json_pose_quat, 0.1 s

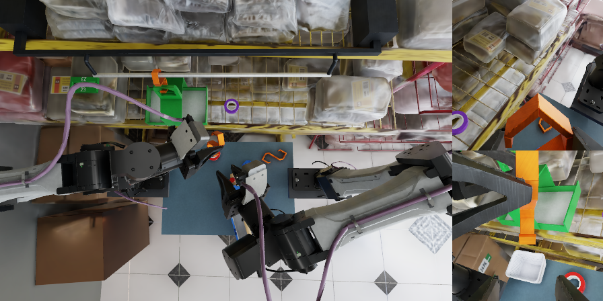R 14 2 250, 74 53 -40, 37 -83 -41, 34. L 85 34 275, 37 -83 -42, -86 -48 18, 37. Camera 0 -4 775, 13 2 -99, 1 -100 -2
{"right": {"position": [0.014, 0.002, 0.250], "rotation": [0.283, -0.835, -0.066, -0.467], "gripper": 0.034}, "left": {"position": [0.085, 0.034, 0.275], "rotation": [0.336, 0.751, -0.385, 0.419], "gripper": 0.037}}

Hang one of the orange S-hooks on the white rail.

{"right": {"position": [0.022, 0.013, 0.246], "rotation": [0.293, -0.834, -0.069, -0.463]}, "left": {"gripper": 0.000}}
